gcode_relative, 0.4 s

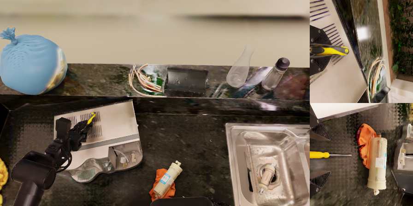R 201 -150 31, 39 70 -60, 87 -49 1, 60. L 500 377 278, 79 -24 -56, -29 -96 1, 20. Camera 45 44 1298, 49 3 -87, 3 -100 -2

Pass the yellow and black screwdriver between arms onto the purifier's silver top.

T1 G91 G1 X0.5 Y0.0 Z-4.1 A0.0 B0.0 C0.0 S20.0
T2 G91 G1 X0.0 Y0.4 Z0.7 A0.0 B0.0 C0.5 S32.9
